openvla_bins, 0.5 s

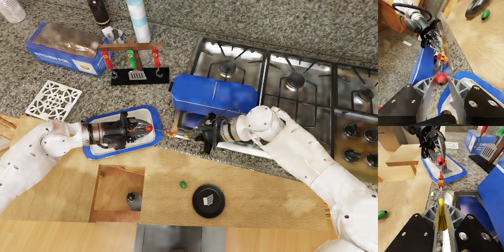R 8 40 843, -73 14 67, 18 -90 39, 11. L -148 7 833, 87 -8 48, -22 82 53, 27. Camera 849, 0 -40 -92

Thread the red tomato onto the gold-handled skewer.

128 128 128 128 128 128 0 134 130 129 130 126 127 47
